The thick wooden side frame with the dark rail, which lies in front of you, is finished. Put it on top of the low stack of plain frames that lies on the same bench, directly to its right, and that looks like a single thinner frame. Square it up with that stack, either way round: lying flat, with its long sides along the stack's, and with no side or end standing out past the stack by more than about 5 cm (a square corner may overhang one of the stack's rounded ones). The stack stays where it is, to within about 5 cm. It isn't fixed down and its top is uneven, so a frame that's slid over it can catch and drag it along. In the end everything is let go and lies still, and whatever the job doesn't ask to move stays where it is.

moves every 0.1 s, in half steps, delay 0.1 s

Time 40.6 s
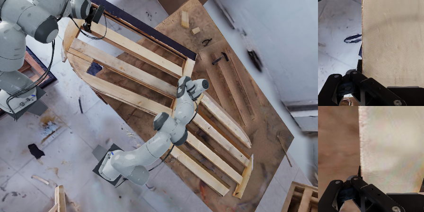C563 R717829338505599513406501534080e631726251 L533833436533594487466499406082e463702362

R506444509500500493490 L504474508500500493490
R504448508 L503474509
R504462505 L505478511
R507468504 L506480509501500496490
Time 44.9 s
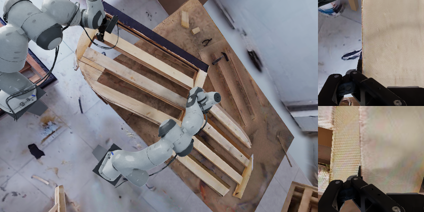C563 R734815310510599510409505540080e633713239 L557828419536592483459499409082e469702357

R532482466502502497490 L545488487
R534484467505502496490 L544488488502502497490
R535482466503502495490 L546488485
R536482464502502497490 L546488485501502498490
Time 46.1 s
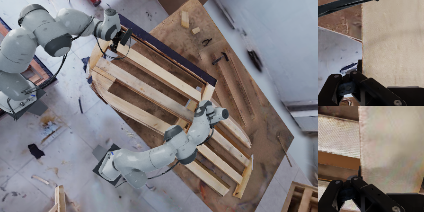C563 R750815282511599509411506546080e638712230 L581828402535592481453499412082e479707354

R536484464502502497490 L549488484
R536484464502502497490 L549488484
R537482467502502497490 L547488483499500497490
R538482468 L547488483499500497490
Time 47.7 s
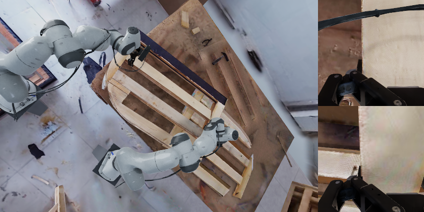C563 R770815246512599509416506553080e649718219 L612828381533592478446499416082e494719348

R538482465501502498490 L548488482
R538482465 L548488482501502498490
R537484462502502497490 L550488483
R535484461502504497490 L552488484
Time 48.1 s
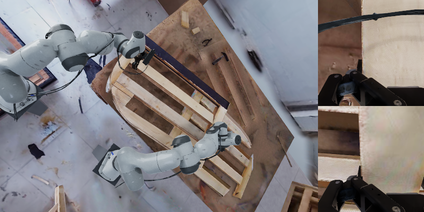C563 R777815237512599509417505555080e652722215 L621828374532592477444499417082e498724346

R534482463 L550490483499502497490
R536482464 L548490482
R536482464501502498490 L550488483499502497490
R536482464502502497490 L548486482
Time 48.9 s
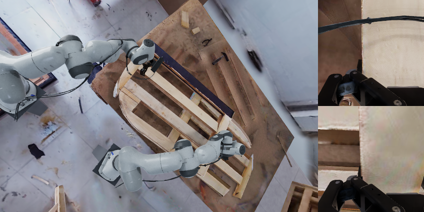C563 R786815219512599508419505559080e659731208 L636829363531592476441499419082e506738342

R518490491 L524494499
R518490491 L523494501
R518488491 L523494501
R517490489501500496490 L520498499
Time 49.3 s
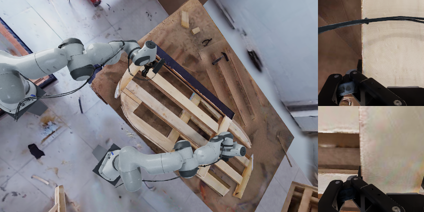C563 R788817217512599508420505559080e660735207 L639830362531592476440499420082e508743341

R513492494 L516496501
R514490497 L516494506
R514494497 L517496504
R514496497 L515498503
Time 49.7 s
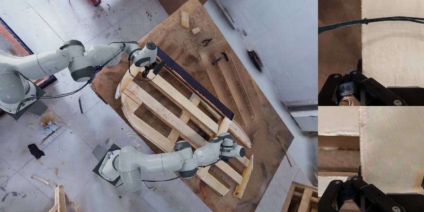C563 R789819215512599508420505560080e661737206 L641832361531592476440499420082e509747341

R513496499 L514498504
R513494502 L513498506
R512488503 L512492508
R512484503 L513488506
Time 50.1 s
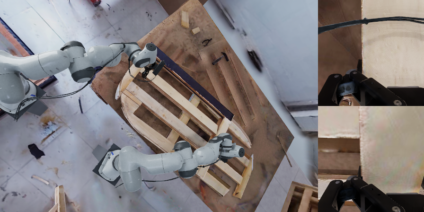C563 R789821214512599508420505560080e662739206 L641834360530592476440499420082e509749340

R511482502 L511484505
R511482502 L511484505
R512484501 L511486505
R512484501 L511486505
R511484502 L511486505
R511484502 L510486507
R511484502 L510486507
R511484502 L510486507
R511484502 L510486507
R511484502 L510486507
R511484502 L510486507
R511486502 L510488507
R511490502 L510492507
R511492502 L510494507
R512494501 L511496505
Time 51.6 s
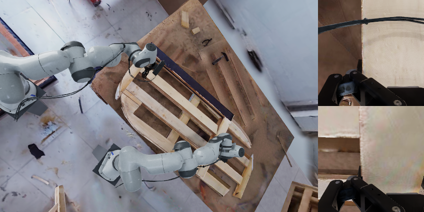C563 R789821215512599508420505560080e662739206 L641835360531592476440499420082e510750340

R512492501501500496514 L511496505499498497514
R512490501501500496508 L513494506501500496506
R512490501502500497508 L511494505501498496506
R500500500500500500500 L500500500500500500500
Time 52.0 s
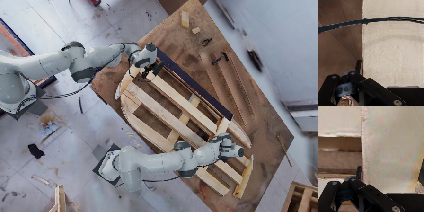C563 R790821215513599508420506560084e662739206 L641835360531592476440499420086e510751340

R500500500500500500500 L500500500
R502502508 L500508500
R500502507 L503510499
R493528503 L499526497
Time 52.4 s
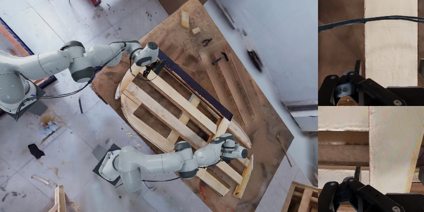C563 R791813214515598509421507560088e661737205 L642829361530592476439499421088e509749340

R498534503 L501528498
R498526506 L501524498
R498516506 L502522497
R499508502 L502516497
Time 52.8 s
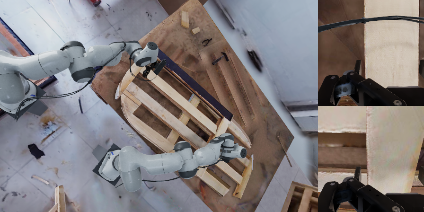C563 R791816215514599509420506560088e661738205 L642831361530592476440499420088e509749340

R500506500 L501506498
R500504500
L500504500
hold
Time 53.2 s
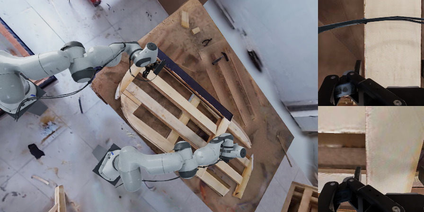C563 R791817215514599509420506560088e661738205 L642832361531592476440499420088e510750340

hold
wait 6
R499494502 L495478504
R498486503498500499500 L491456506
R494482506497500498492 L478446512508514496493
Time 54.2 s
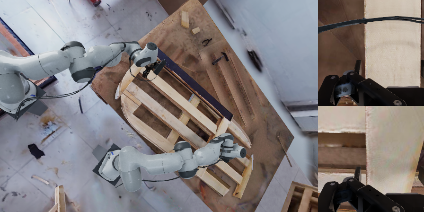C563 R791817215515599509420507560088e661737205 L642830361531592476440499420088e509748340

R491482506497502498492 L472456517516526491493
R489488509495502497478 L463478519518528491478
R488490511493502496484 L462484518516530491485
R485492519491502492465 L458488520516532491472
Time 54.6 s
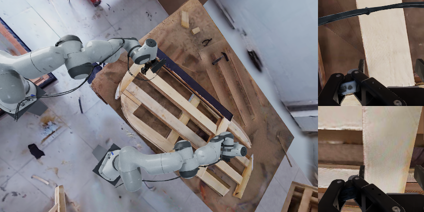C563 R790813217517598506420510560071e659732207 L637822364532592479426511433074e505734341

R481494521489502491475 L456492523517530489482
R478498522489502491461 L453500520518530491471
R480498520489502491468 L453502517518530491477
R481500521489504491471 L455502518517530489471
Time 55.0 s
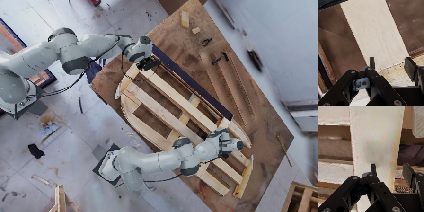C563 R787812222523597499422519559040e654724213 L628820369534592483414524455045e499723343

R478504522489504491482 L453502520517530489481
R477506523488502489484 L453504520516532491473
R478506522488502489493 L455502518518532491478
R481512514489504491494 L455502521518530491488
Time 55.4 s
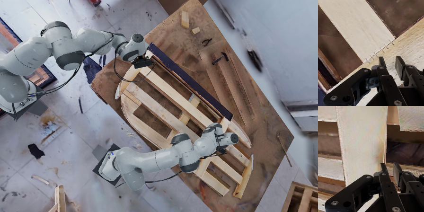C563 R784813227529595492424528558015e650720218 L620821373537592486409533476022e494717345

R486520507489504491500 L453504517517530489500
R490526501491502489500 L456504516516532491500
R489526505491502489500 L453504520517530489500
R493522503491502492500 L457512517517530489500
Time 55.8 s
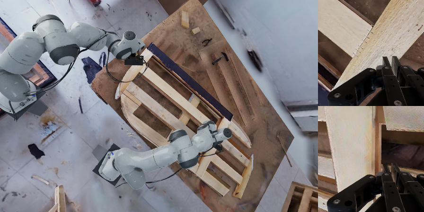C563 R781817230536592485427538556009e647718224 L612822377540591488409541503010e487711349

R497520498491504492500 L460520514517532489500
R502518494493504493500 L470532513517532489500
R502520494493502493500 L476536515517530489500
R502518494494502494500 L483542508517530489500
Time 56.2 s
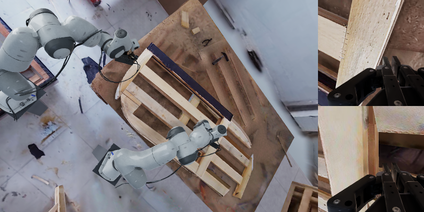C563 R780822230540589479429545555009e646720228 L604826381544589489416546529010e482710354

R502516494494502494500 L487542506517530489500
R501508496 L494524501511518495500
R502502497 L499520497507512497500
R502500494 L507518493508512496500
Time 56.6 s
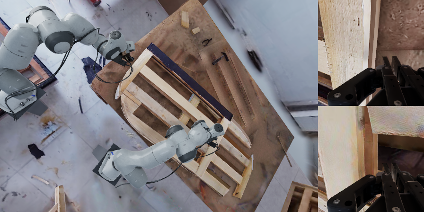C563 R781825230543587476431549553009e646723231 L601834383548587490427546550010e481714361

R502504494 L504526493506512494500
R501506496 L504524498505508496500
R502504497 L503512499
R502502497 L504508498
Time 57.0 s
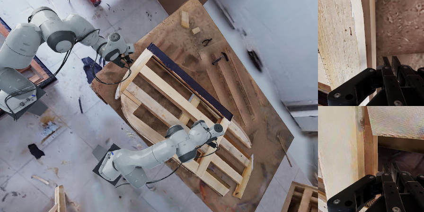C563 R781826229543587476431549553009e647723231 L602839382549586489432546557010e483718362

R502502497 L503514495
R503504499 L505516496
R504504498 L505514496
R502502497 L502508497
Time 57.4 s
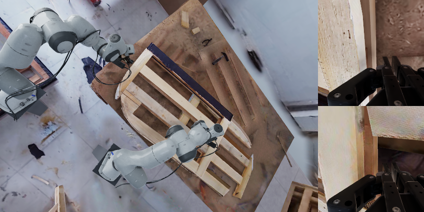C563 R781827229543587476431549553009e647724231 L603841381549586489432546557010e484719363

hold
hold
hold
hold
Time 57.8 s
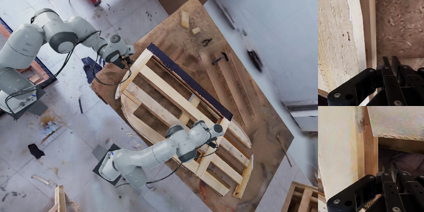C563 R781827229543587476431549553009e647724231 L603842381549586489432546557010e484720363

R503498495 L504500498
R507498493 L508498496
R512498493499500497500 L512498493
R512502496 L511498495501500498500
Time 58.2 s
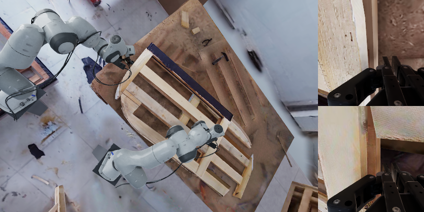C563 R782827228544587476432550554009e648725230 L604842380549586490432546557010e485720362

R511504495 L511500495
R513500492499500497500 L511500495
R513498492 L512500493499500497500
R512500493 L513500494
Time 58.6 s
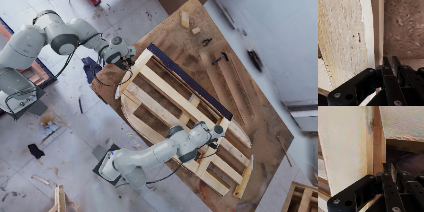C563 R785827227545586476433551554009e649726230 L606841379550586490432546557010e486720361

R512502493499500497500 L511502495
R514498493 L513500494
R517496489499500494500 L513498492
R519496486 L517496489499500497500
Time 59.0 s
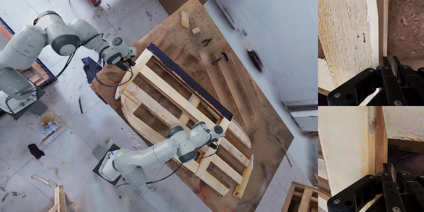C563 R785828227546586476433551554009e649727230 L608841378551586490433546557009e487721361

R523496484 L520496487
R524496482498500496500 L522496486
R522496481499500494500 L522496486
R522496481 L520494487499500497500
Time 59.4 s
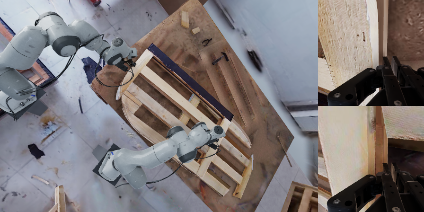C563 R788827226547585476434552553009e650728229 L609841377551585491433547557009e488722360

R520498480 L522494488
R522498481498500496500 L523494487499502494500
R522496481 L522494486
R500500500500500500500 L500500500500500500500
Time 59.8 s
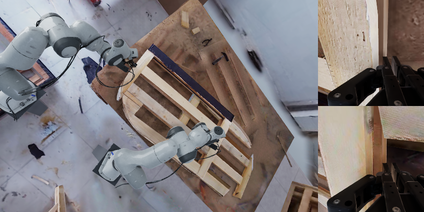C563 R789828225548584476434553553009e651729229 L611841377552585491433547558009e489722360

R500500500 L500500500
R496500499
hold
hold
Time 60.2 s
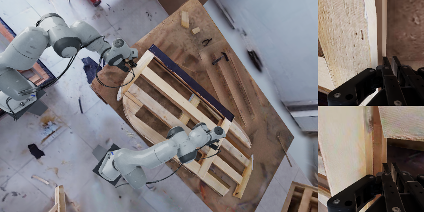C563 R789828225548584476434553554009e651729229 L611841377552585491433547558010e489722360

hold
hold
R504500498498500499500 L504500498
R508500496 L508498496499500497500
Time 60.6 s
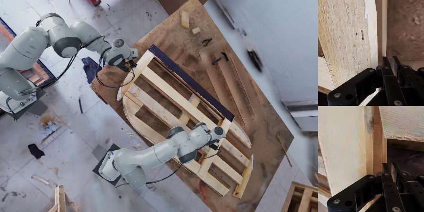C563 R789827225548584476434553553009e651729229 L611841376552585491433547558010e489722360

R509500494499500497500 L509498494
R510500492 L512498493
R514500490501500496500 L514496490
R516500487 L518494488
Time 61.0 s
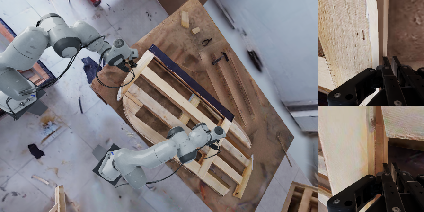C563 R790827225548584476434553553009e651729229 L611841376552585491433547557009e489723359

R520500484499500494500 L520494487501500496500
R519500482 L522494486
R520498484499500494500 L520496484
R518498483 L520496484
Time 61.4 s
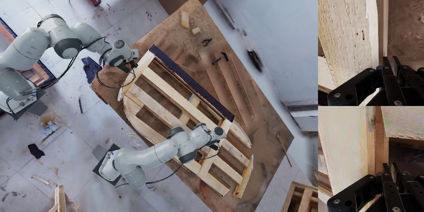C563 R791827224550583476435554553009e652730228 L613841376553585492433547558009e490723359

R519498482499500494500 L520494484498502496500
R519498482 L521494483
R500500500500500500500 L500500500500500500500
L500500500
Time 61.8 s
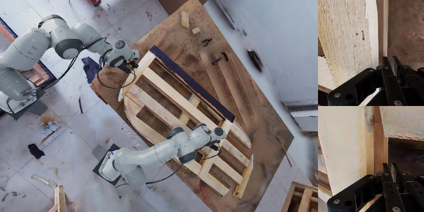C563 R792827223550583476435555553009e652731228 L614841375553584491434548558009e490724359

hold
hold
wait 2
R503500495 L504500498
R507500493 L506498494
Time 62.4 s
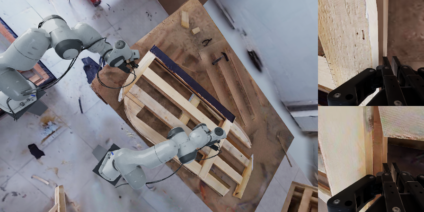C563 R792827223550583476435554553009e652731228 L614841375553584491433547558010e491723358

R510500492499500497500 L510498492
R513500492 L513496492499500497500
R517500489499500494500 L517494489
R519500486 L519494486
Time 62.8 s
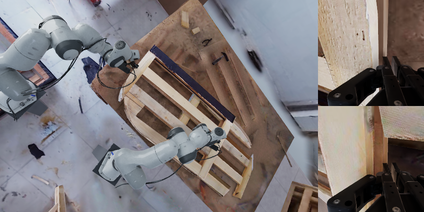C563 R792827223550583476435555553009e652731227 L614841375553585492433547558009e491724358

R520498484 L520496484
R520498484498500496500 L520498484498502496500
R518500483 L520496484
R518500483 L520494484
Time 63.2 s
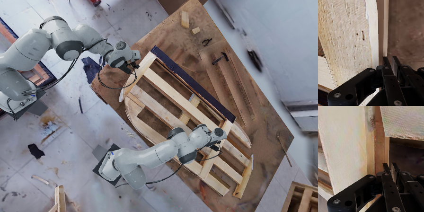C563 R794827222552582476436556553009e653732227 L616841374554584492434548558009e492724357

R518500483499500494500 L518496483
R518498483 L520496484
R518498483 L520496484498500496500
R517498482 L519494486
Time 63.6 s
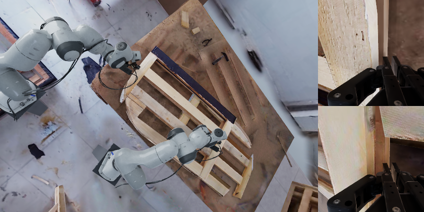C563 R796827221553581476437557553009e654734227 L618840373554584491434549558009e492725357

R518498483498500496500 L518494483
R518498483 L520494484
R518498483499498494500 L520494484
R518498483 L520494484501500496500
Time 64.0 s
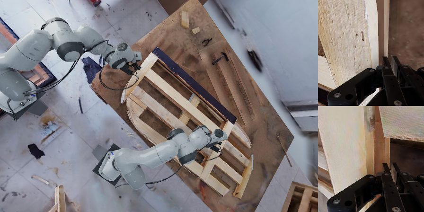C563 R797827220554581475437558552009e655735226 L619840372555583491434549557009e493725357

R520498484 L520494484
R520496484498500496500 L519494486
R520496484 L517494485498502496500
R518498483499500494500 L519492486
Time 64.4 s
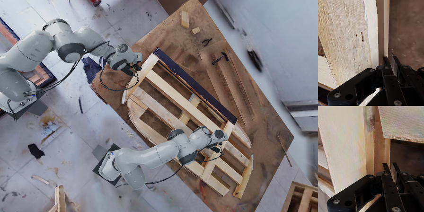C563 R799827218555580476438559552009e656736225 L621840370556583492435550557009e494726356

R518498483 L519494486
R518496483 L519494486
R500500500500500500500 L500500500500500500500
R500500500 L500500500
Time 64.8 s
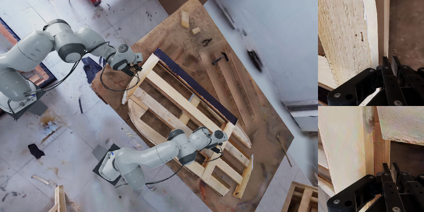C563 R800827218556579476438559552009e656736225 L622840370556582491435550558009e494726356

R498498503
R497502505
R496502507e497498505
hold
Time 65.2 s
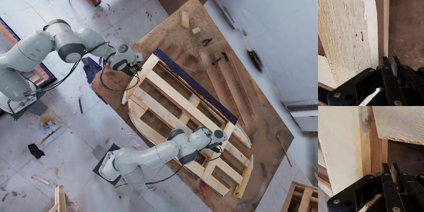C563 R799827218556579476438559552009e655736225 L622840370556582491435550557010e494726356

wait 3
R504500498 L504498498
R508500496499500497500 L508498496
R511500495 L512496493
R512500496 L516496491
R512500496499500497500 L518496488499500497500
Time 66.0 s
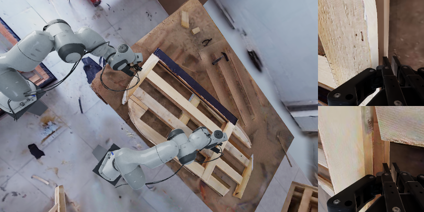C563 R800827217556579475439560552009e656736225 L622840370556582491435550558009e494726356

R513500494 L519496486
R516498491 L520496484
R517498489501500496500 L521496483
R517498489 L520496480
